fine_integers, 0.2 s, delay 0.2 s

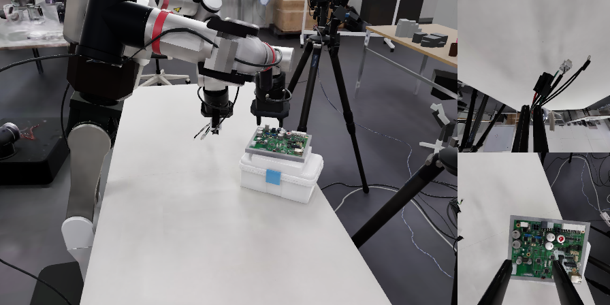R 427 -22 220, 12 25 -96, 92 -40 1, 60. L 285 213 141, 10 49 -86, -98 19 0, 3. Camera 124 -1061 749, 14 85 -51, 99 -16 0
42679,-2196,22035,-24833,-16345,-3660,6003,28521,21291,14120,-17200,20778,4625,343

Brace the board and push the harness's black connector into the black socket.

42555,-2185,22039,-25020,-15940,-3701,5914,28495,21011,14647,-17183,20786,4599,0
